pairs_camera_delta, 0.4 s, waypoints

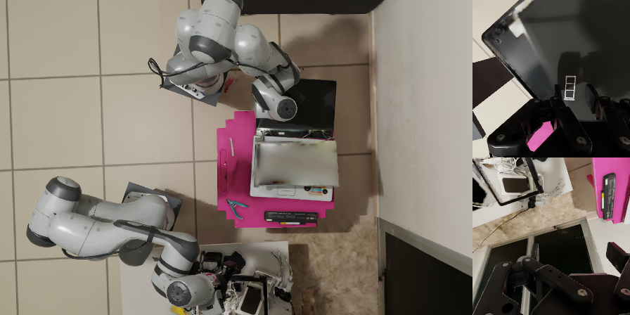R -11 418 1622, 43 14 89, 33 -94 -2, 87. L 137 -200 1957, -9 -11 99, 76 64 14, 36. Camera 2012, 2 1 -100

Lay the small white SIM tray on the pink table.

L: position x=-2 y=-1 z=+17 rotation rx=-0.1 ry=+0.0 rz=+0.4 grip=-1
